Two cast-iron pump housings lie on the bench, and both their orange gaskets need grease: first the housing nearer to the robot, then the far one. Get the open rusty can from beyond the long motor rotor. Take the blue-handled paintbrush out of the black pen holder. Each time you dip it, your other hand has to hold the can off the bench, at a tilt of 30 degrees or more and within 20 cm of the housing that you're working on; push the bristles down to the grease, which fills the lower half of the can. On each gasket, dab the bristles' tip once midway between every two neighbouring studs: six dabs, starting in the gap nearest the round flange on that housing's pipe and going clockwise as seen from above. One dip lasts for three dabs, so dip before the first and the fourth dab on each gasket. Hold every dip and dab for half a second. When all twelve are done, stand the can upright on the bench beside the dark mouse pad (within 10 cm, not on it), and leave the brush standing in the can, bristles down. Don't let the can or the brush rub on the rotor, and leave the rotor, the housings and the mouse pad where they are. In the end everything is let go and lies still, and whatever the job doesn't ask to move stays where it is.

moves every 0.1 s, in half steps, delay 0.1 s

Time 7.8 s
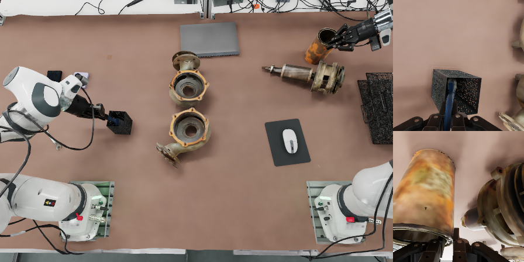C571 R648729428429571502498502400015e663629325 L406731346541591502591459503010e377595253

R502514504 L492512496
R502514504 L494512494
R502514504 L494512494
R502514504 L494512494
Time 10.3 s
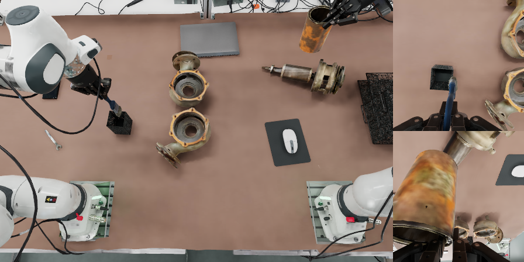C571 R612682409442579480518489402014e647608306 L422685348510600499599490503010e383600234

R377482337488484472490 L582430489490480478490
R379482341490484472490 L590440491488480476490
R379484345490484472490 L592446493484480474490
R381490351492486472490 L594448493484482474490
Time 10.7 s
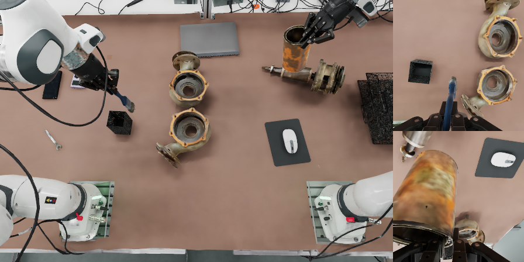C571 R592682389452582470527481406014e641602295 L435677346522598498597479509010e383599235

R383494355492486470490 L596450495484482474490
R387504359494486472490 L596450493484482474490
R389510363494486472490 L596450493484482474490
R391518367496488474490 L598452493484480474490
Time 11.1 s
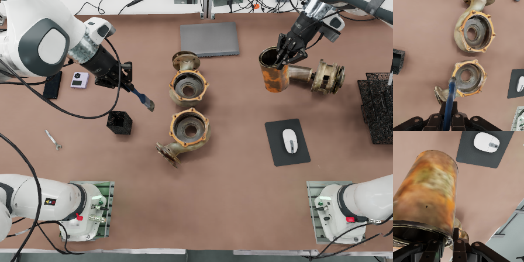C571 R566685365466584459536471411014e635599288 L453670345539592492591463518010e382598240

R391524371496488474490 L598452495486480474490
R393534375498490476490 L600456495486480474490
R393540379498490476490 L600458495488482474490
R395548391498490478490 L600480493488484478490
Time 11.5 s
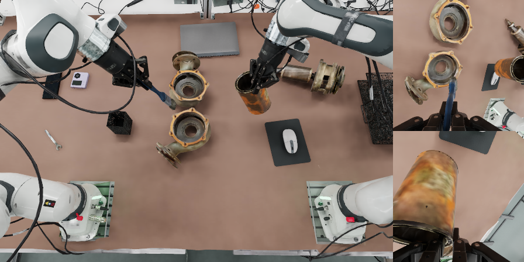C571 R548690347476585453540465415014e630599286 L467665344551585490584453526010e383597243

R399554401498492480490 L598500493490484482490
R415550423498494482490 L590522491490488488491
R428542442500496484490 L580536491492490492490
R452524466500498486490 L560542490494492496491
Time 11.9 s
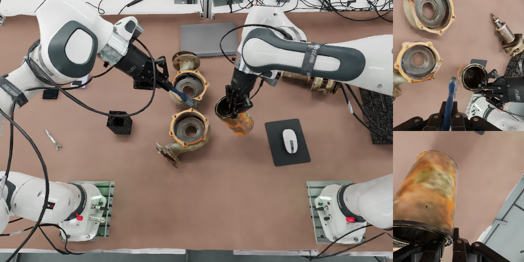C571 R529702328485585449543459419014e624601288 L485667342560579489577445532010e384596247

R468508484502500488490 L546544492496492498491
R486490502504502490490 L528532494496492500490
R496482512504502492490 L518522496498494500491
R502476516506502494490 L506508498498494500490
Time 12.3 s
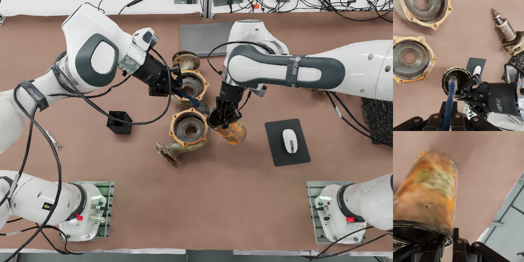C571 R525705324488585448543457420014e621603290 L491674341561578489577445533010e386595252

R506476516506502494490 L500498500500494500490
R506476514504502492490 L494492500500494500490
R508478514504502492490 L494490500
R508478514504502492490 L492490500
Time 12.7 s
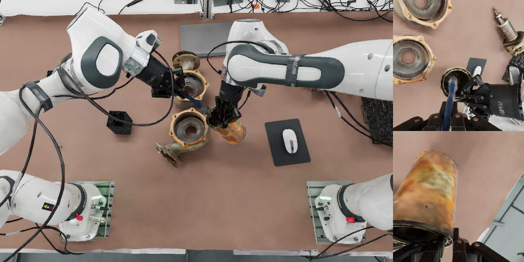C571 R524705324488585448543458420014e621603291 L493676341561578489576445534010e387595253

R508478512504502492490 L492490500
R508478512504502492490 L492490500
R508478512504502492490 L492490500
R508478512504502492490 L492490500
R508478512504502492490 L492490498
R506480510502502494490 L492492498
R506482504 L492492496
R506490500 L492492496
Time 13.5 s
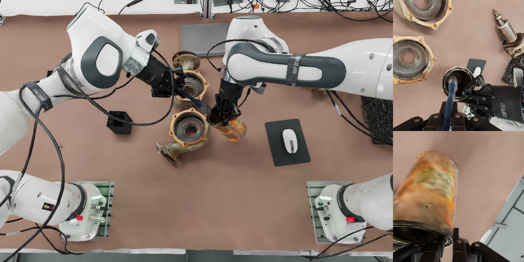C571 R524703326489586450541458419014e621603291 L493675342561578489576445535010e387595253

R508496498 L492492496
R508498498 L492492496
R508498498 L492492496
R508498498 L494492494
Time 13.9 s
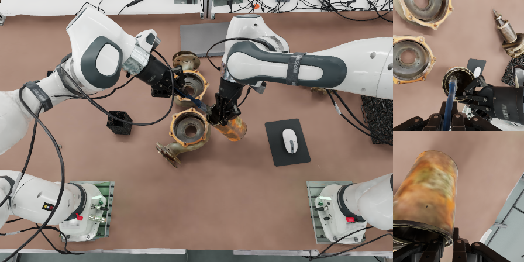C571 R524703326489586450541458419014e621603291 L493675342561578489576445535010e386595253

R508498498 L494492494
R508498498 L494496494
R506498498 L494498494
R504498498 L494500496
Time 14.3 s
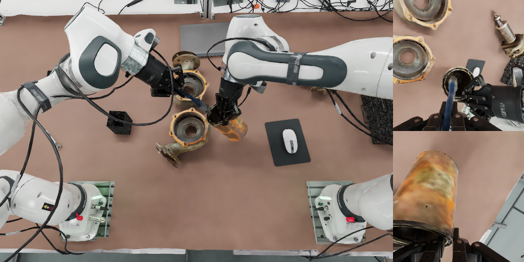C571 R525703326490586450541458419014e621603291 L492674342562578490576445536010e386595252

L494502496
L496502496
L496500496
L496500496
L496500496
L504506488502502498491
L512512480506504496490
L534532476506504494491
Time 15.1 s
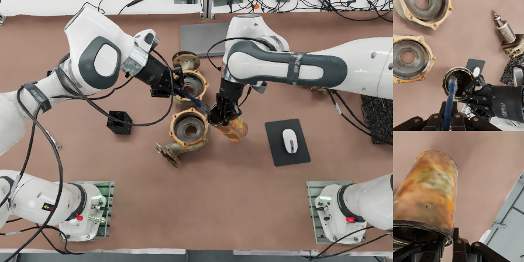C571 R525703326490586450541457419014e621603291 L493675341562578490575445536010e386595252

L554552474508506494491
L568568480506506494491
L580576491504508496490
L578576503502508498491
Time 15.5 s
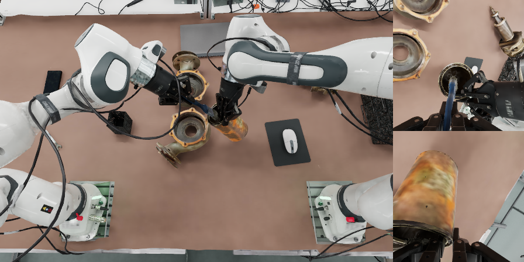C571 R525703326490586450541457419014e621603291 L500681336564576493573442535010e387595253

L572574508500508498491
L562558512500508496490
L556544512500508496491
L548532512500508496491
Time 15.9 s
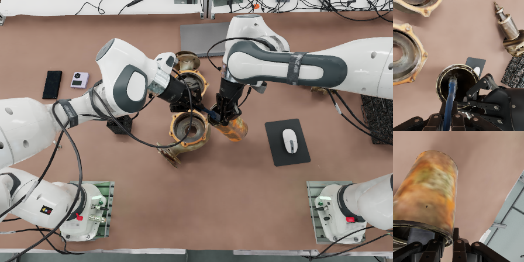C571 R525703326490586450541457419014e621603291 L507690336564577492574442535010e391595260

L544526510502508496490
L536534494498508500491
L530546478494510504491
L526540480496510502490
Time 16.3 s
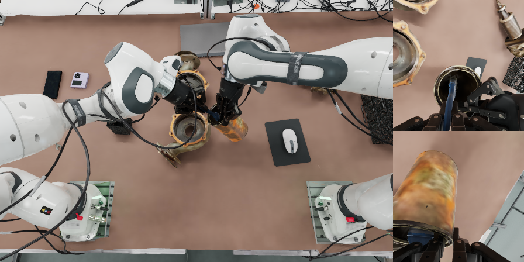C571 R525703325490586450541457419014e621603291 L510693335563577491574443535010e393595263

L522534486496508502491
R496494504 L520530490496508502490
R494494506 L520530490496508502490
R494494504 L520530490496508502491
R494494504 L520528490496508502490
R494494504 L520528490496508502490
R494494504 L520528492496508502490
R494494504 L520528492496508502491
R494494504 L520528492496508502490
R494494504 L508510498498510504490
R494494502 L496490506498514506490
R494494502 L468456512498512506491
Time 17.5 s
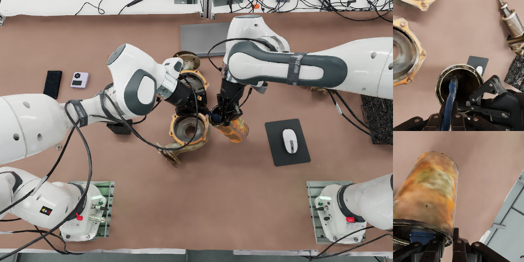C571 R526703325491586449541457419014e621603291 L510694334563577491575443534010e393595264

R494498502 L440424514496508508490
R496504498 L420398517496504508490
R500514494 L408380521500502508491
R502518490 L402386519504502508491
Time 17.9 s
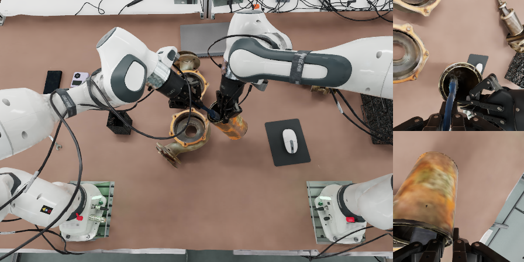C571 R525700327489587451541459418014e621603290 L503684337561578487577445534010e390595260

R504520490 L400400515506504508491
R504520490 L386456505510508514490
R504520490 L372506495514510520491
R504520490 L376556475520512534491
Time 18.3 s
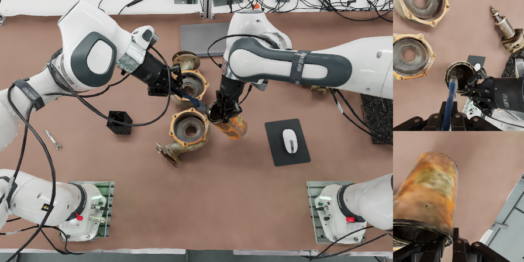C571 R525700327489587451541460418014e621603290 L487669340559580489579447531010e384596248

R504520490 L382586455526512546491
R504520490 L402600427532516554491
R502518490 L421602411538516558491
R500514494 L447608420532514546490
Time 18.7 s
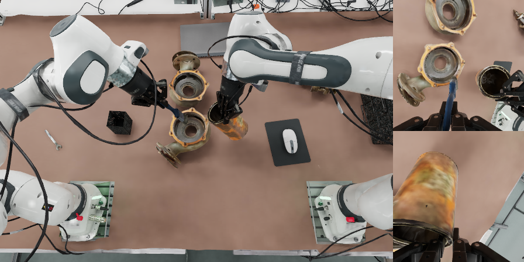C571 R525701326490586451541459419014e621603290 L475681332542591494589460521010e382598239

R496510498 L466612434526510534490
R494504500 L484608462514508520491
R494500502 L498600484506506510491
R494498502 L504576498502506506491
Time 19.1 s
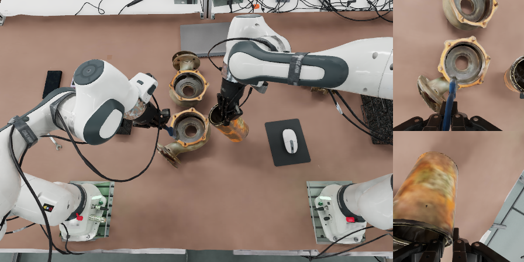C571 R526703325491586450541457419014e621603290 L471698321527596504596473512010e381602230

R494498502 L510560502498506502490
R494498502 L514548502496508500491
R494498502 L516540502496508500490
R494498500 L516536500496510500491
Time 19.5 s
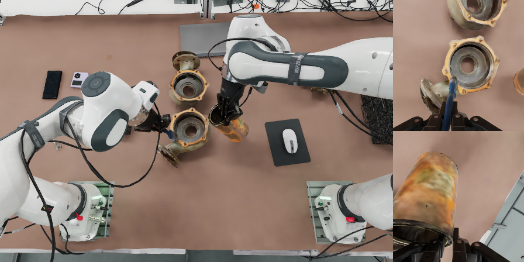C571 R526703326490586450541457419014e621603290 L471705321526597504596474513010e382601231

R494498500 L514532500498510500491
R494498500 L508534494496510504491
R494498500 L500542490494510508491
R496498502 L500542490494510508491
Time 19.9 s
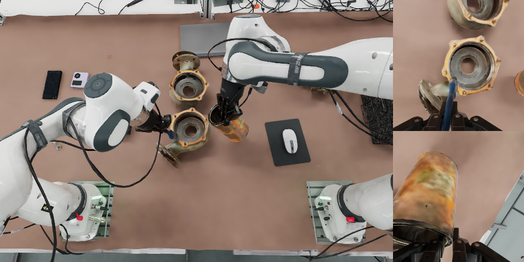C571 R525703325490586450541458419014e621603290 L471706321526597504596474513010e383600233

R496498502 L498542490494510508491
R496496502 L498542490494510508491
R496496502 L498542490494510508491
R496496500 L498542490494510508491
R496496500 L498542490494510508491
R496498502 L498542490494510508491
R496498502 L498542490494510508491
R496496502 L500500506492512512491
R498496502 L502460522490514516491
R498498502 L490446552486490516491
R498496502 L481438586484462510491
R498496502 L473470610484440504490
R498496502 L467506618484432502491
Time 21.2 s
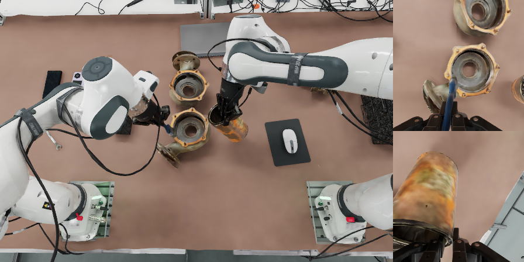C571 R525703325490586450541458419014e621603290 L468696330523597504593477528010e386600234

R498498502 L477540584484450500491
R498496502 L492560552488470500490
R498496502 L508560522490488500490
R498496502 L516554506494498498491
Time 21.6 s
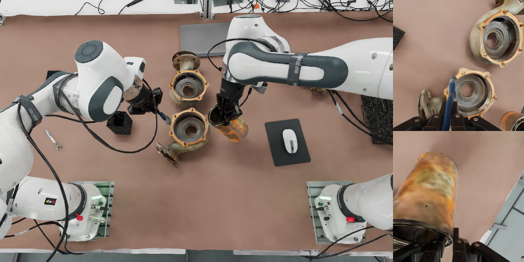C571 R525703325490586450541458419014e621603290 L464700339523597504585478548010e389598240

R498496502 L518544500
R498498502 L518536498
R498496502 L516530496496504498491
R498496502 L514528498496506498491
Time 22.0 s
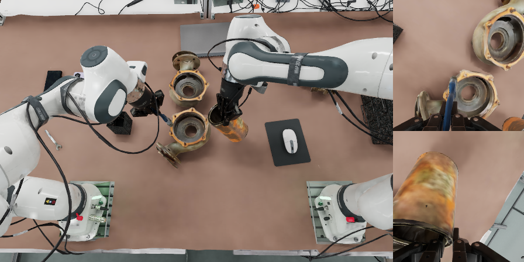C571 R525703325490586450541458419014e621603290 L465706339524597503584478550010e390597243

R498496502 L510534492494508502491
R498496502 L504542488492510504490
R498498502 L504542488492510504491
R498498500 L504542488492510504491
L504542488492510504491
L504542488492510504490
L504542488492510504490
L504542488492510504491
L504542488492510504491
L504542488492510504491
L504502506490516508491
L502462524490522512491
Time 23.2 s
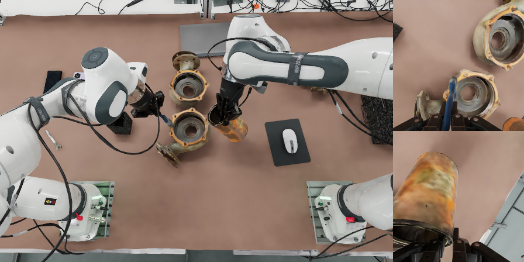C571 R525703326490586450541458419014e621603290 L465706339524597503584478550010e390597244

L526446550494530510491
L551436580502534504490
L571464594506538498491
L581498597506540498491
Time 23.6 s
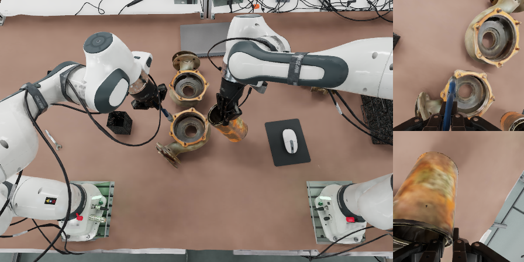C571 R525703326490586450541458419014e621603290 L470696345522598504589479540010e391596249

L560536574504532498491
L540562552500524500491
L520564532498518502491
L510556520500514502491
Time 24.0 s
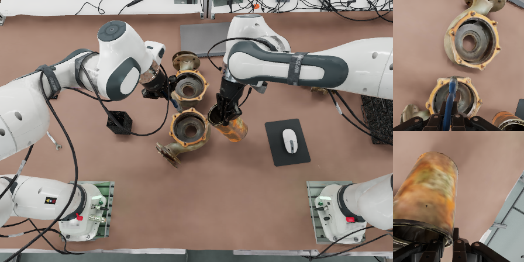C571 R525703326490586450541458419014e621603290 L476702352523597503592477531010e393595260

L506540516500512502490
L502534512502510502491
L500530512502510502491
L500530512502510502491
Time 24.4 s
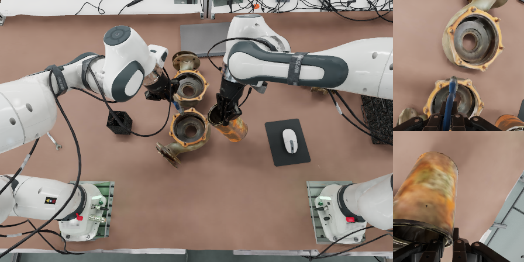C571 R525703326490586450541458419014e621603290 L477705353524597503592476531010e394595264

L504536500496510504490
L506546488490508504491
L506546488490508504491
L506544488490508504491
L506544488490508504490
L506544488490508504491
L506544488490508504491
L506544488490508504491
L506544488490508504491
L506544488490508504491
L508530492488514504491
L510514496486520504491
L512464490484518500491
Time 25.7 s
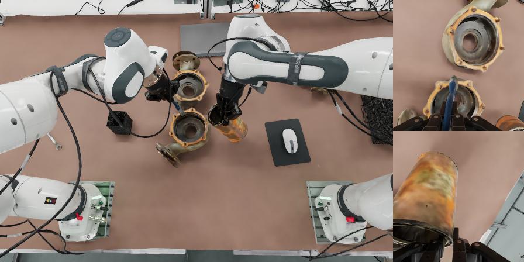C571 R525703326490586450541458419014e621603290 L477706352524597502592477530010e394595264

L512412486486516494491
L518382484488510474491
L518366474490508458491
L518368464490506450490
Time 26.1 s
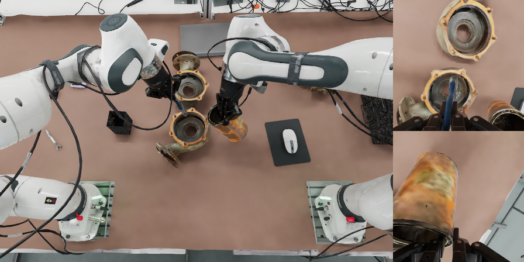C571 R525703326490586450541458419014e621603290 L481693350534594494590470530010e392595261

L520376456492504448491
L540394456494504454491
L558412460496504460491
L574458462496504474491
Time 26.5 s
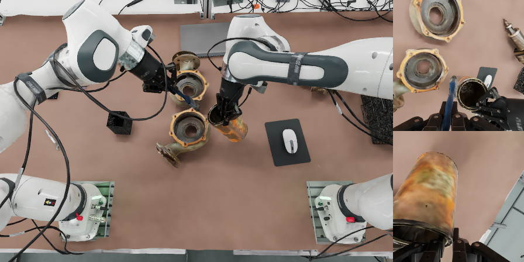C571 R525703326490586450541458419014e621603290 L486676346555583491580450533010e389595252

L582498465496504482491
L578542477498506490491
L576574487500506494490
L574594494500506496491
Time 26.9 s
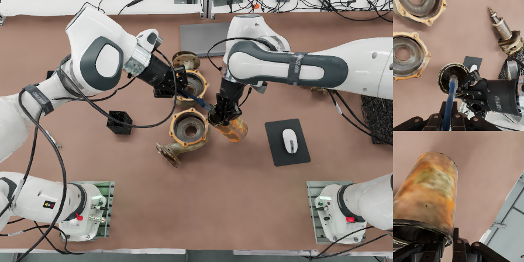C571 R525703326490586450541458419014e621603290 L498674339563577490575443535010e388596252

L574602500500508498491
L570592504500508498491
L568578506498508496491
L562556508498508494491
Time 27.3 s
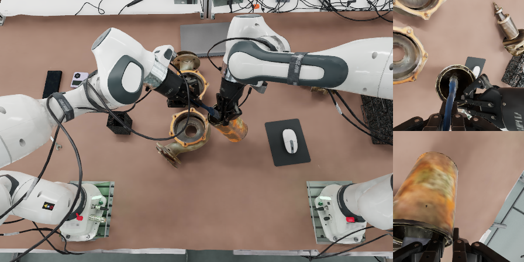C571 R525703326490586450541458419014e621603290 L505686337562578490575444535010e391595258

L558538508500508494491
L550526510500508494491
L546522508500508494491
L536532494498510498491
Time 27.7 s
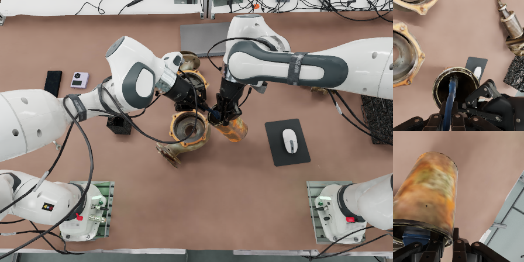C571 R525703326490586450541458419014e621603291 L510692337563577490575444535010e394595265

L528544482494510504491
L524540482494510504490
R496496504 L522538486496510504491
R494492506 L520532488496510502491
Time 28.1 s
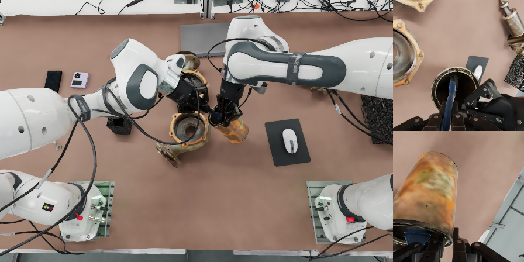C571 R526704325491585448541456420014e621604291 L511694336562577489575444535010e395596267

R494490506 L520530488496510502491
R494488506 L520530488496510502491
R494488506 L520530488496510502491
R494488506 L520530488496510502491
R494488506 L520530488496510502491
R498494506 L506514492496512504491
R504500504 L492496496496516508491
R510508502 L466460504496516508491
R518518502 L442426512494512508491
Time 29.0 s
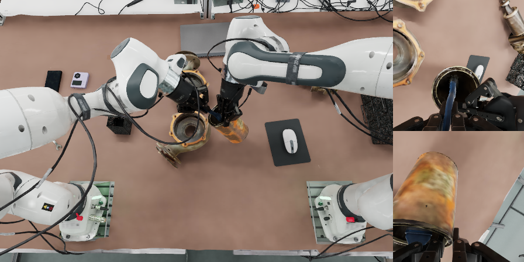C571 R525704325490585449541457420014e621604291 L510693336561578486577446533010e394595265

R524524498 L420396521498506506490
R530530492 L406376525500502506490
R542528488 L400390525504502510490
R550524488 L400410527506502512490
